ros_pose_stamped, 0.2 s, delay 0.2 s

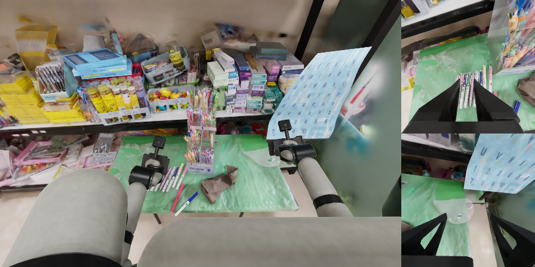R 590 -290 169, 74 -15 -65, 0 -98 22, 90. L 519 246 156, 75 -3 -67, -17 -97 -15, 27. Base. Camera 62 61 781, 70 2 -71, 0 -100 -2
right_pose: {position: {x: 0.5899, y: -0.2899, z: 0.1694}, orientation: {x: 0.907, y: 0.044, z: 0.405, w: 0.102}}
right_gripper: {position: 0.0896}
left_pose: {position: {x: 0.5194, y: 0.2465, z: 0.1556}, orientation: {x: -0.906, y: 0.109, z: -0.407, w: 0.034}}
left_gripper: {position: 0.0270}
base: {forward: 0.0000, left: 0.0000, turn_left: 0.000}

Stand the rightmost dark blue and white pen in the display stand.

right_gripper: {position: 0.0894}
left_pose: {position: {x: 0.4130, y: 0.2248, z: 0.1146}, orientation: {x: -0.905, y: 0.193, z: -0.377, w: -0.022}}
left_gripper: {position: 0.0280}
